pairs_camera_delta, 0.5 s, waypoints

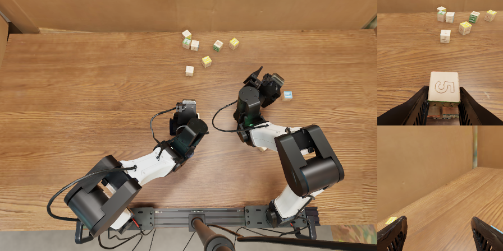R 271 -167 834, 56 -75 36, 79 61 3, 72. L -6 -50 858, 3 -67 74, 100 3 -2, 29. Camera 893, 0 -32 -95

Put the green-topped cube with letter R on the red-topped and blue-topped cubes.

R: position x=+0 y=+0 z=+0 rotation rx=+0.0 ry=-0.1 rz=-0.1 grip=+1 | L: position x=-3 y=-1 z=-5 rotation rx=+1.3 ry=+0.3 rz=-3.1 grip=-7
